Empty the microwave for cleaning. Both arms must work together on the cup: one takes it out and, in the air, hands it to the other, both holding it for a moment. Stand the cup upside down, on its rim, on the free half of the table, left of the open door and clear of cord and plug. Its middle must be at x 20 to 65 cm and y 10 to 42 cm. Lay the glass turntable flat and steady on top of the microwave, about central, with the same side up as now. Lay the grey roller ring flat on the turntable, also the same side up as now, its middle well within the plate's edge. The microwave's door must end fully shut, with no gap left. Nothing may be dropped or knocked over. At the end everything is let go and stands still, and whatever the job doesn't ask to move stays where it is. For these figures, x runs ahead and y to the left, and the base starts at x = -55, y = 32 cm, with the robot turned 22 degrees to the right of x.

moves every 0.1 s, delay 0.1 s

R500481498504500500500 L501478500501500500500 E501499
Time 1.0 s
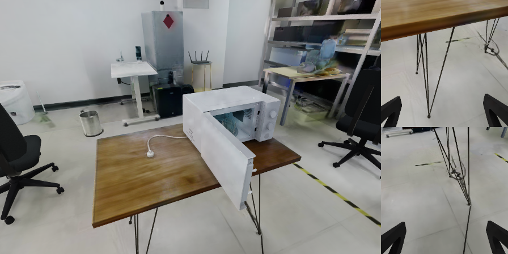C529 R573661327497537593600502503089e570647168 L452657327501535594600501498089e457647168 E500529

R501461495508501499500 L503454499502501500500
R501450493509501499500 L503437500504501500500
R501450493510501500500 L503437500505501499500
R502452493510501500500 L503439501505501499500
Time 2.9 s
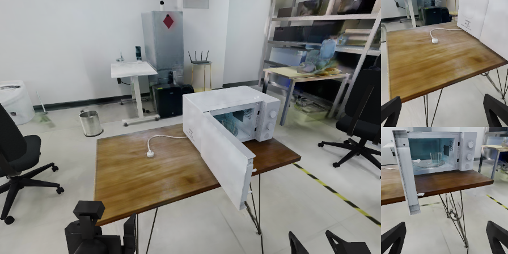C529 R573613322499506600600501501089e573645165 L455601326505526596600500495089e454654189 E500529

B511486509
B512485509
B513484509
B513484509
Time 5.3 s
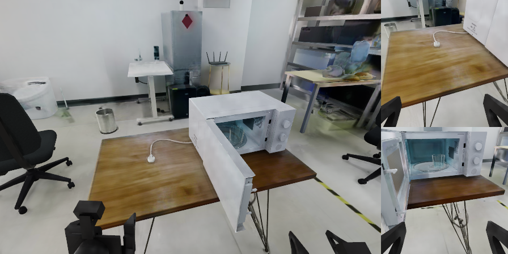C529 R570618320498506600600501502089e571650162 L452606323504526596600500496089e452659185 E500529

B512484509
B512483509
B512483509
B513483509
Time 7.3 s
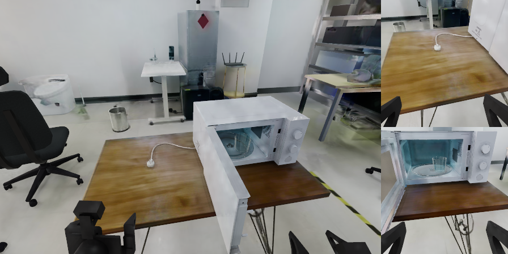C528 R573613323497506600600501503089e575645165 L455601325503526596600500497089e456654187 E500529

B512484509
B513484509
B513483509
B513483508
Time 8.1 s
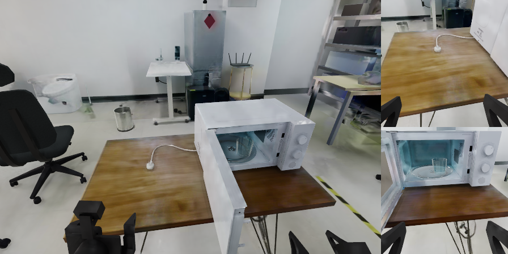C528 R572613323498506600600501502089e573645166 L454601327504526596600500496089e454654189 E500529

B512484508
B513483509
B513483509
B513483509
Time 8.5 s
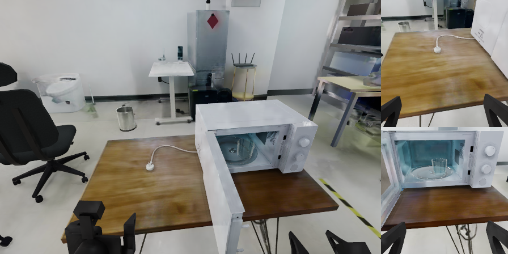C528 R574609323497506600600501503089e576641166 L456597325503526596600500497089e458650187 E500529

B513484509
B512484509
B512484509
B512484509
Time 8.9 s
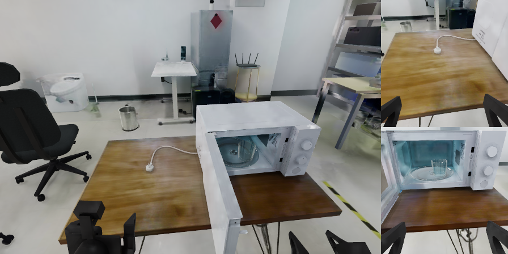C528 R573613323498506600600501502089e573645166 L454601327504526596600500496089e454654190 E500529

B512484508
B513484508
B513483509
B513483509
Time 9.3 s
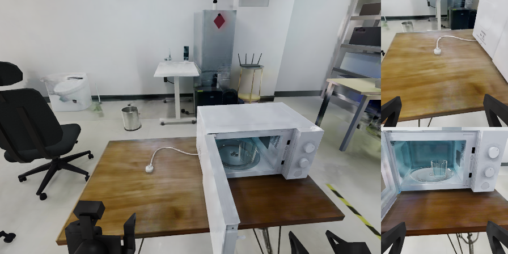C529 R569613320498506600600501502089e569645162 L451601323504526596600500496089e451654186 E500529

B513483509
B512483509
B512484509
B512484509
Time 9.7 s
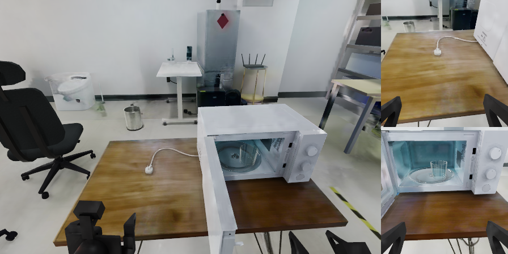C529 R571615322497506600600501503089e573647165 L453603325503526596600500496089e454656187 E500529

B512484509
B512484508
B513484508
B513484509
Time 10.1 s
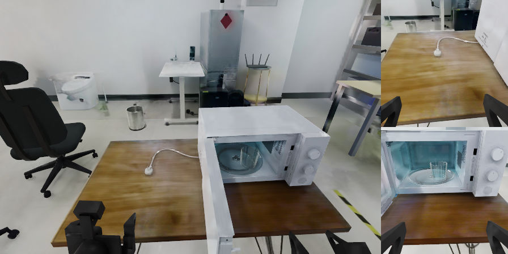C529 R573615322498506600600501502089e574647164 L455603325504526596600500496089e455656188 E500529

B513483509
B512483509
B512483509
B512483509
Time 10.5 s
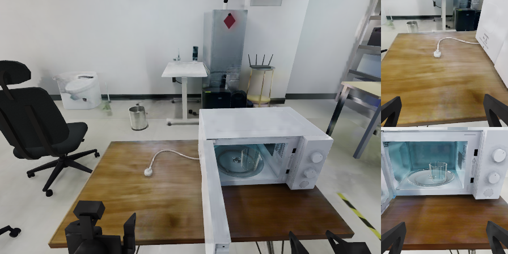C529 R573612323498506600600501502089e574644166 L455600326504526596600500496089e455653189 E500529

B512484509
B512484509
B512484509
B509488506
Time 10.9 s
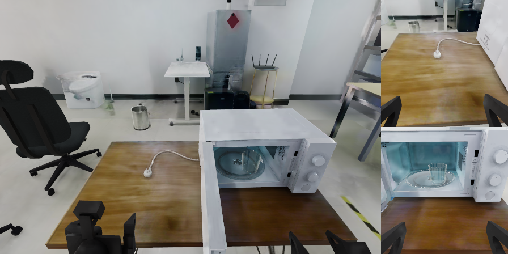C528 R573613327498506600600501502089e574645169 L455601330504526596600500496089e456654192 E500529

B506491503
B504495501
hold
hold
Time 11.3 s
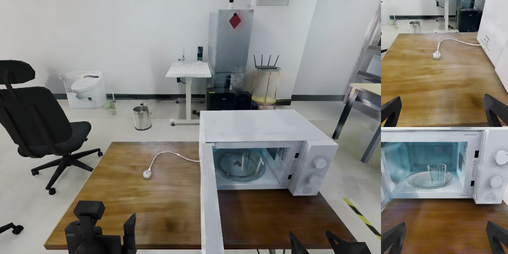C528 R575610324497506600600501503089e578642167 L457598326503526596600500497089e459651188 E500529

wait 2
R498503514
R497506529
R496506539
R496501527
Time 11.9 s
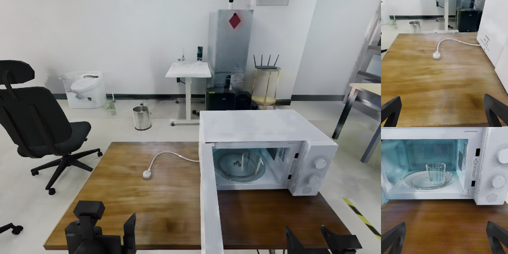C528 R575612332497506600600501503089e577645174 L457598326503526596600500497089e459651188 E500529

R496502526501500500500
R495506530501501499500
R493508538
R496502527e504508528
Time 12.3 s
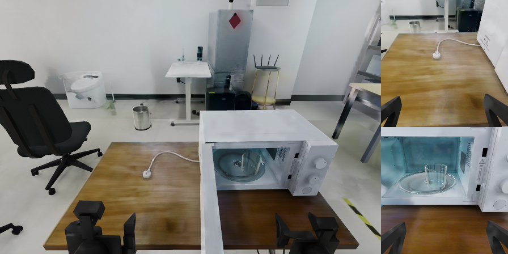C528 R573615343498505600600500502089e577650186 L457598326503526596600500497089e459651188 E500529

R497501526e505506527
R496505530501499500500
R494508538
R495502527
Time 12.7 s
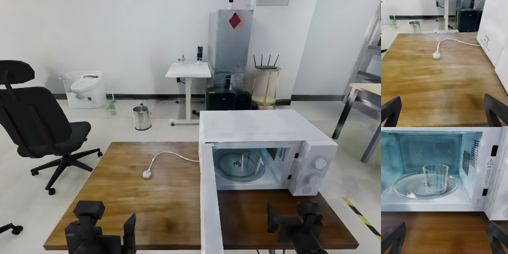C528 R572618353498505600600499502089e577652196 L457598326503526596600500497089e459651188 E500529

R494500526
R494503530502500500500
R493509537
R496501527
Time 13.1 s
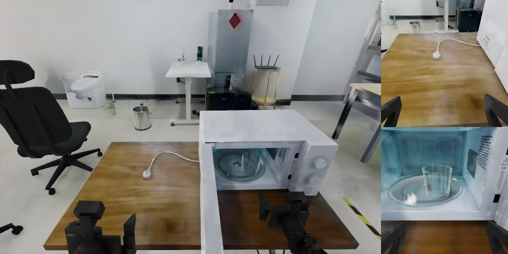C528 R570621366498504600600500502089e576654208 L457598326503526596600500497089e459651188 E500529

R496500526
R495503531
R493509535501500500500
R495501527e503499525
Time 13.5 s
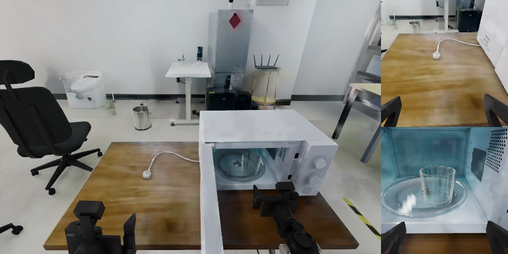C528 R568623377498503600600500502089e575654218 L457598326503526596600500497089e459651188 E500529

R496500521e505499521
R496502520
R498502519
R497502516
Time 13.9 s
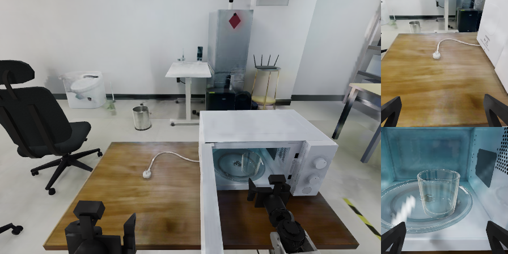C528 R567624384499502600600499502089e575654225 L457598326503526596600500497089e459651188 E500529

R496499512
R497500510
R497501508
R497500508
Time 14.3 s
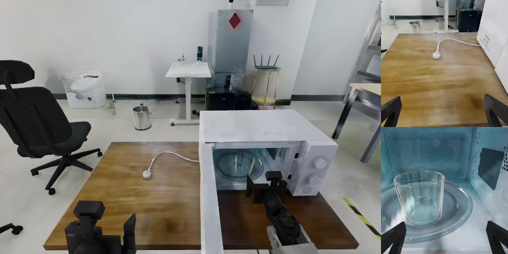C528 R567625389499502600600499501089e575653230 L457598326503526596600500497089e459651188 E500529

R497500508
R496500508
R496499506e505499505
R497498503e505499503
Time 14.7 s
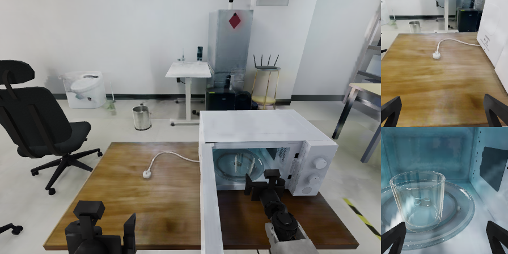C528 R566625392499502600600500501089e575653232 L457598326503526596600500497089e459651188 E500529

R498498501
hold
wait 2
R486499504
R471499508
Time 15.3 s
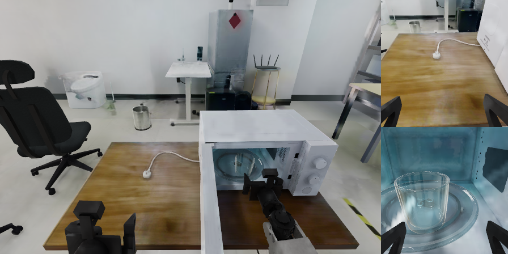C528 R565625392498502600600499502089e575653233 L457598326503526596600500497089e459651188 E500529

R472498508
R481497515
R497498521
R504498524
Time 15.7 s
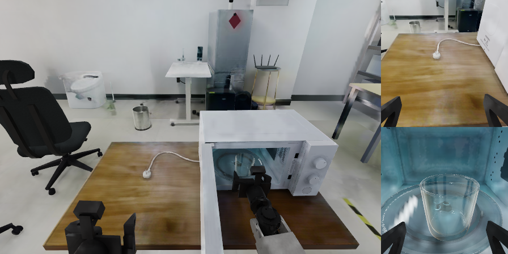C528 R557625397497503600600500503089e571652238 L457598326503526596600500497089e459651188 E500529

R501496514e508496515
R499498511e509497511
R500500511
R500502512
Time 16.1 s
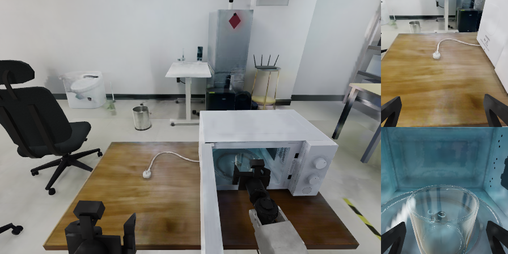C528 R558624403498502600600499502089e573650244 L457598326503526596600500497089e459651188 E500529

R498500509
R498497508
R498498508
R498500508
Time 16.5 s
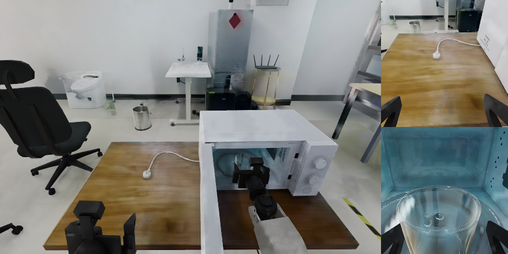C528 R559624406499502600600499501089e573650247 L457598326503526596600500497089e459651188 E500529

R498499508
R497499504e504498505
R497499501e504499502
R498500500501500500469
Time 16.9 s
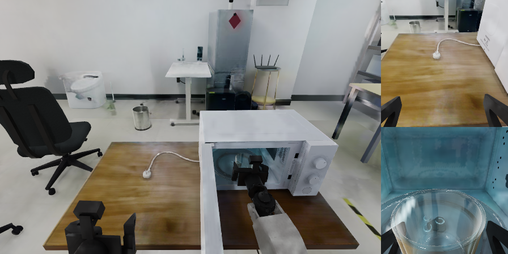C528 R558624408498502600600499502089e573649249 L457598326503526596600500497089e459651188 E500529

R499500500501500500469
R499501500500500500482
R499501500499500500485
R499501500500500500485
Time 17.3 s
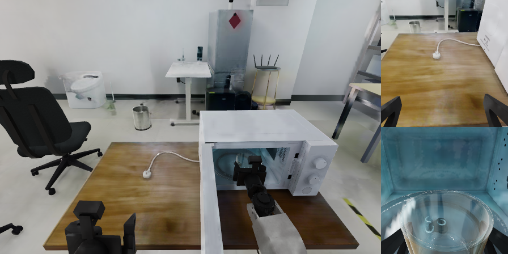C528 R558624408498501600600500502074e574649248 L457598326503526596600500497089e457651189 E500529

R499500500500500500485
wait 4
R500494488 L506492504501502497500
R500488476 L511483507501503494500
R499489465 L510479509502503494500e446497525
R499495462 L510480509502504496500e446496526
R500500460 L510481508502504497500e461497525
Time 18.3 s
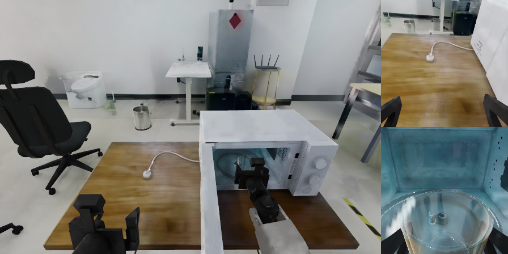C528 R558622398499502600600500501074e574651241 L461593328509525596599491493089e449651194 E500529

R499499473 L506486505502502498500
R499495473 L504488505501501498500
R499492469 L507488506501502496500e488499518
R499489461 L509483507502504496500e485498522
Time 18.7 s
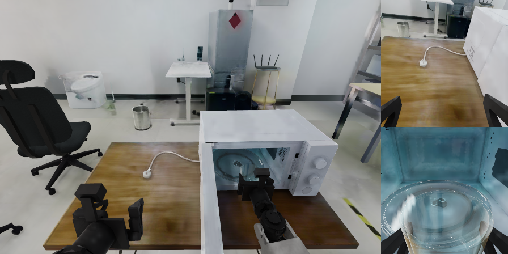C528 R558621387499502600600500501074e576653230 L464588330513523596598486490089e440650200 E500529

R499497472 L504488505502502498500
R498487478499496502490 L505487506501501497500
R499473480497492505490 L508485507501502495500e491499523
R500466482500492505490 L509484507502503495500e485497522
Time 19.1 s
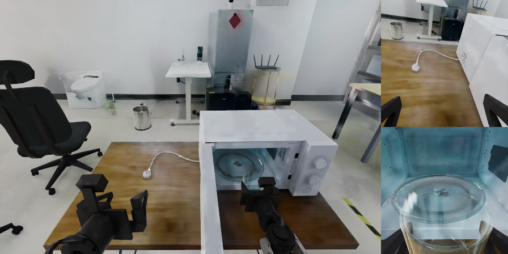C528 R556619376492507599600504507074e578654222 L467584332518521596597480486089e437650207 E500529

R504465490499493505490 L507483507502503497500
R500466494496490506490 L507485508501502497500
R499462496497490506490 L508484508501502495500e490497522
R501452497499490506490 L509483507502502494500e485495521
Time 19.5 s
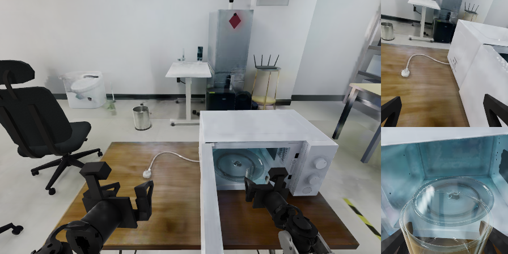C528 R558608373481511597598512518074e580653226 L470578335523518596595475482089e434649215 E500529

R500455497497489507490 L510485507502504495500
R499456498498490506490 L507486508502502496500
R497454499499490507490 L509484508501502494500e488494521
R491455497497488508490e511491536 L511483508501503493500e483492523
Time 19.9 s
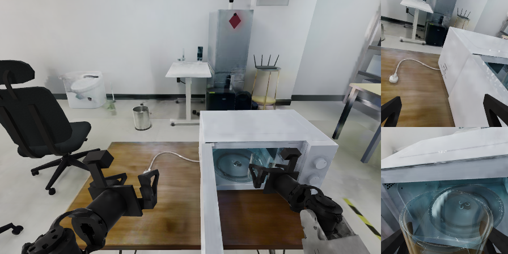C528 R557595372466516593593523531074e583652236 L474573337528515595592468478089e431648222 E500529

R492460498498490506490e515491532 L509485507502503496500
R492465498496493507490 L507486508502502496500
R490472499492496511490 L513487509502503494500e486492519
R486475498488497514490 L518485510502504492500e481489521
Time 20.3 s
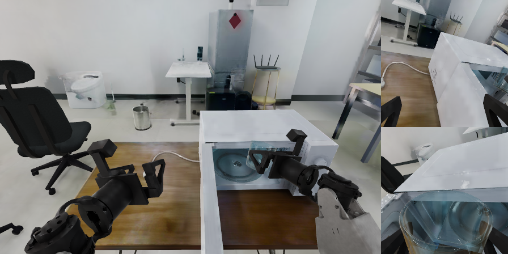C528 R554584372456518588586536536074e588648247 L479568340534510594588461473089e428646229 E500529

R483474497487498516490e520485530 L517485510502505493500
R480474497486498518490e499489531 L513487511502504494500
R477475497486498519490e481491531 L515490510502504493500e494494514
R476475498486499519490e469493530 L519492508502504492500e495495511
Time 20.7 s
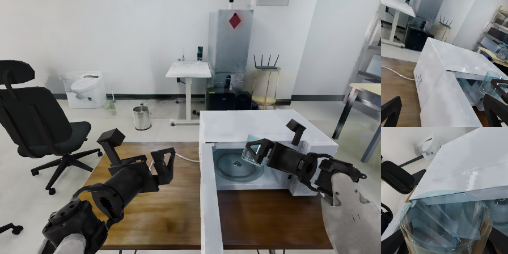C528 R550579372452525584579554529074e593645254 L484564343539505592583455467089e425644234 E500529

R473476499487499518490e469492528 L518492508503504493500
R474478499489499517490 L516493509503504493500
R477481500489499516490 L517495509502504492500
R483485500486501515490e609453525 L520496509502504491500
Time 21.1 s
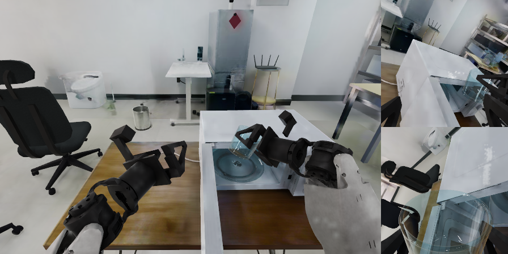C528 R538572370444528578563575519074e591641264 L492562347546498589575448460089e426644238 E500529

R485484502483502518490e618438529 L521495508502505491500
R478483501480502521490e602435532 L520495509502505491500
R474483500476501523490e585436534 L520494509502504491500
R476482501475502525490e566441534 L521495509502504492500
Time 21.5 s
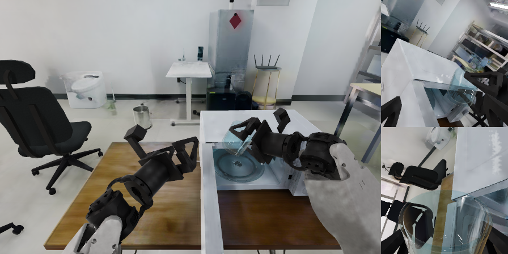C528 R533569370439529574551585508074e610631271 L500561350551490585566441453089e432645240 E500529

R478481503475503524490e546450532 L521495508502505491500
R482479504478504521490e510469519 L520495509502504491500
R483478504486504519490e478489505 L520495509502504491500
R486482501491500511490 L513495505500503495500
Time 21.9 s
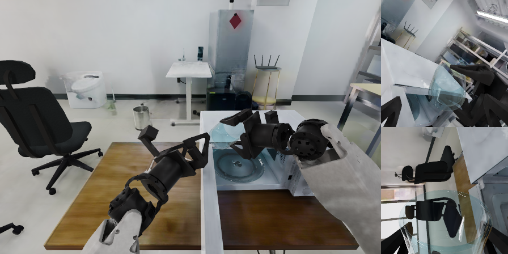C529 R525567368436531571526595482074e616624272 L507564350557480580555437445089e434649239 E500529

R489492496495497505490 L513496512
R498493498 L517495517
R502490500 L519494519
R501490501 L511489511
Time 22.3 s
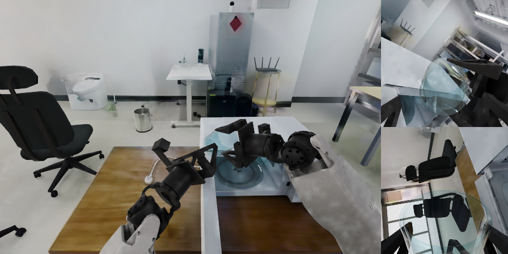C528 R522577371433533566523594477074e611633275 L512576360556482581555436447089e438653241 E500529

R500493500 L509491509
R500494500 L510494509
R500494500 L511496510
R500495500 L510493508e516499507
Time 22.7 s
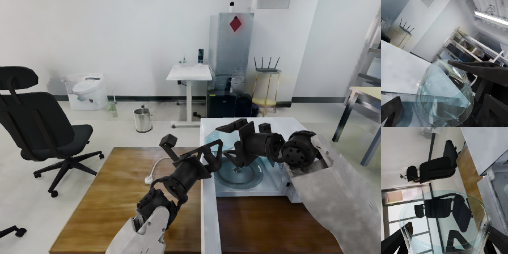C528 R522578372432532566523595477074e611633275 L515576364556481581555436447089e441653245 E500529

R500496500 L508493506e514499505
R500496500 L508494505
R500497500 L507494505
R500497501 L507495506
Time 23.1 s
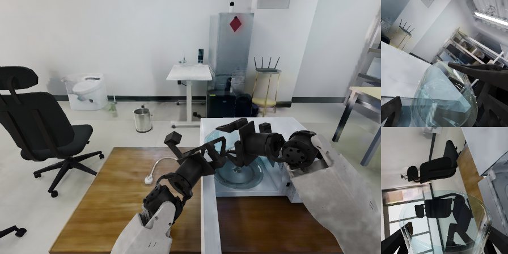C528 R522577372432532566523595477074e611633275 L517576366556481581555436447089e444653247 E500529

R500498500 L507495505
R500498500 L505494502
L503494500
L502494500501500499465
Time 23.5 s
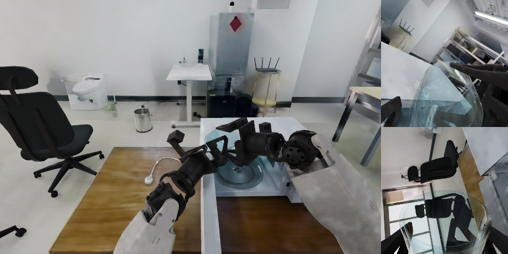C528 R522577372432532566523595478074e611633275 L518576367556481581555436447089e445652248 E500529

L502494500501500499465
R500498500 L502495500500500499478
L501497501500499499486
L500496500500499499486
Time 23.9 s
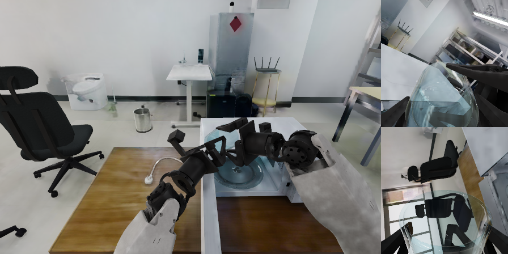C528 R522577372432532566522595477074e611633275 L519575367556481581555436446069e446652248 E500529

L500496500500500499486
L500497500
L500498500
L500497500
L500497500
R499498499 L500497499
R499498500 L501498499
R499498500 L500498500
R500497500
R500497500 L500498500
R500498500 L501498500
R500498500 L500498500
R499498500 L500497500
R500498500 L500497500
R500497500 L500498500
R500498500 L500498500
R500498500 L500498500
R500497500 L500498500
R500498500 L500498500
R499498500500500500517 L500498500
